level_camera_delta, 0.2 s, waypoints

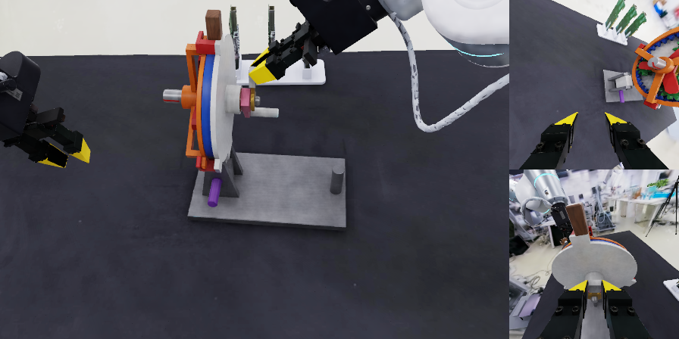R -5 434 561, -78 62 -2, 11 16 98, 19. L -277 515 482, 42 89 20, 91 -40 -15, 39. Camera 686, -2 75 66, 100 3 0

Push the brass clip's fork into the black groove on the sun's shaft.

R500503500499500499514 L500500500500500500501
